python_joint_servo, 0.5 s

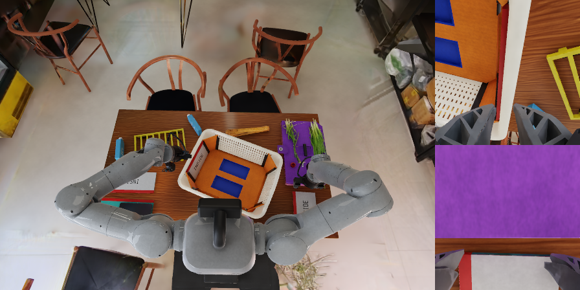R joints -130 35 82 -105 132 33 -10, 303 -411 43, 1 0 -100, -4 -100 0, 77. L joints 153 15 -144 -123 48 -37 -30, 408 173 178, 39 -36 -85, 28 92 -26, 16. Camera -129 -13 1305, 46 3 -89, 4 -100 -2
right.servo_j([-2.263, 0.603, 1.429, -1.841, 2.311, 0.577, -0.178])
right.gripper.move(0.077)
left.servo_j([2.674, 0.263, -2.518, -2.139, 0.846, -0.652, -0.530])
left.gripper.move(0.016)

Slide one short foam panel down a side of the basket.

right.servo_j([-2.396, 0.590, 1.497, -1.806, 2.267, 0.538, -0.167])
left.servo_j([2.625, -0.195, -2.508, -2.297, 0.539, -0.583, -1.025])
left.gripper.move(0.025)
